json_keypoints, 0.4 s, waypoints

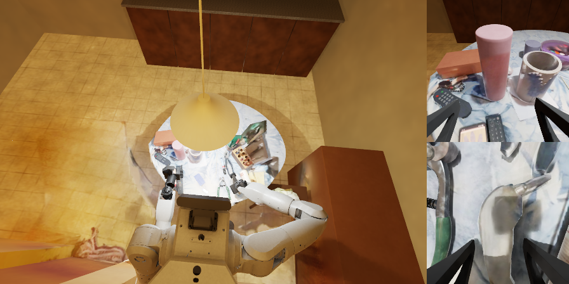R 393 -197 18, 20 13 -97, 56 -83 1, 57. L 455 246 211, 94 -1 -34, -1 -100 0, 89. Camera 59 -26 1480, 43 2 -90, 8 -100 2
{"right": {"points": [368.2, -212.0, 134.9, 371.1, -164.8, 18.0, 414.2, -228.9, 18.7]}, "left": {"points": [342.4, 247.2, 251.9, 454.4, 191.0, 210.8, 455.7, 300.4, 210.5]}}

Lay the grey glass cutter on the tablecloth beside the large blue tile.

{"right": {"points": [367.4, -210.8, 130.7, 370.0, -163.2, 13.9, 413.2, -227.6, 14.4]}, "left": {"points": [342.4, 247.2, 251.9, 454.4, 191.1, 210.8, 455.7, 300.3, 210.5]}}
